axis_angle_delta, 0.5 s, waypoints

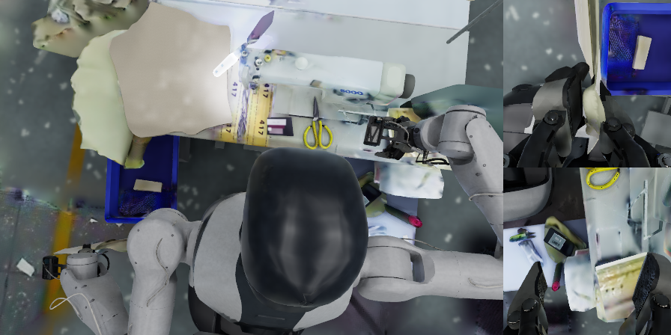R 319 -267 566, 3 37 -93, 100 -9 0, 84. L -159 593 314, -1 39 -92, 99 14 5, 1. Camera 121 60 1516, 7 2 -100, 14 -99 -1

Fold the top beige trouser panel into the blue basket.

right position: 0.0 0.0 0.1; rotation: 0.90 0.15 0.41 0.1
left position: 4.6 -2.0 -12.1; rotation: 0.04 -0.95 0.32 10.6; gripper: 0.0
